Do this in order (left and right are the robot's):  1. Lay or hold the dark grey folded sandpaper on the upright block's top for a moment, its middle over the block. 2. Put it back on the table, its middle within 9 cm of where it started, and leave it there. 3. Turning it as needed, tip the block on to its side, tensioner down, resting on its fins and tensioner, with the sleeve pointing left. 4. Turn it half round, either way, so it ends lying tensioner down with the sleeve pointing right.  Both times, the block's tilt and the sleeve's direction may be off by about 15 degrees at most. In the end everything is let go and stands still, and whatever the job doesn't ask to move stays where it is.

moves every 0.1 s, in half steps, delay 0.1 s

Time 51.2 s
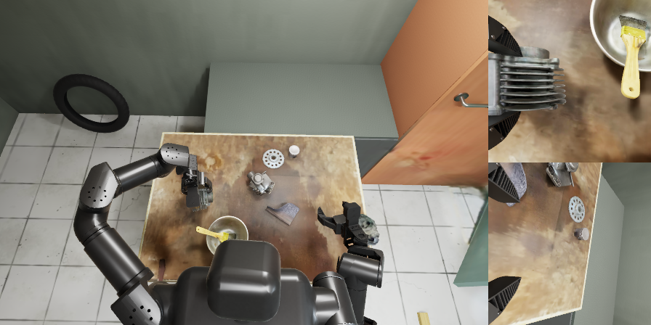C564 R586776338482559579597500522094e581764217 L453788353499600498400499494074e399687308

L507502512504524498490e508516508
L511506509502512498490
L508500508502506498490
L507498510
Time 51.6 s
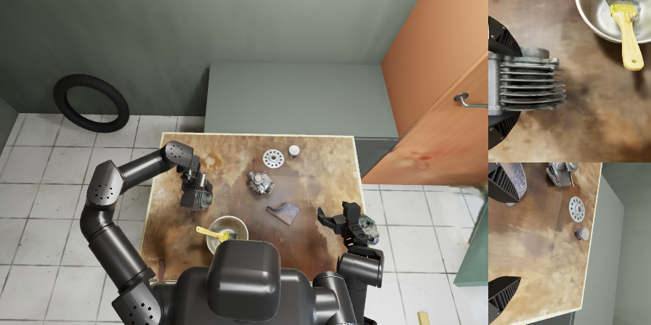C564 R586776338482559579597500522094e581764217 L453790353498600498401498511074e402689310

L506500508
L506500508
L504498508
L504498506
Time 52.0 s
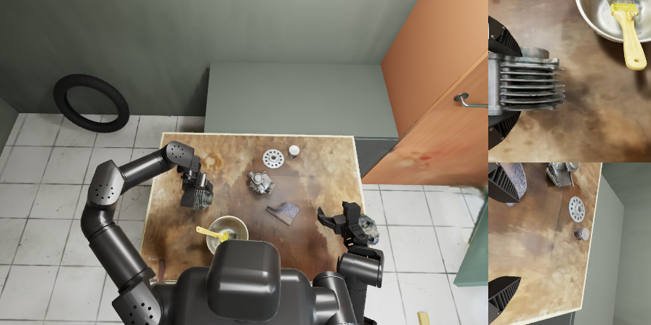C564 R586776338482559579597500522094e581764217 L454791354499600499401499511074e402689310

L504498506
L504498506
L502498504
L502498502
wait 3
L502498500500500500521
L502498502500500500521
